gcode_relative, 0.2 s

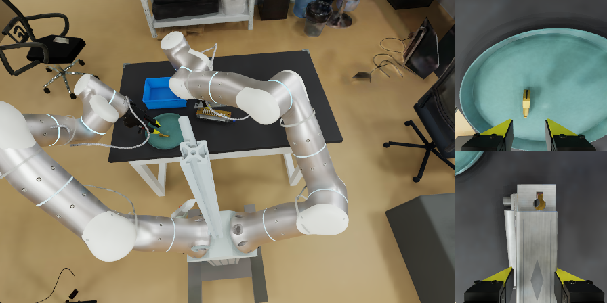R 627 5 105, -8 -31 -95, 96 -29 1, 38. L 517 281 67, -6 -55 -84, 99 -12 1, 30. Camera -173 -29 1036, 48 -3 -88, -9 -100 -2

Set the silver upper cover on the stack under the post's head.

T1 G91 G1 X-0.9 Y-0.2 Z-4.7 A0.0 B0.0 C0.0 S0.0
T2 G91 G1 X0.0 Y0.0 Z0.0 A0.0 B0.0 C0.0 S28.9
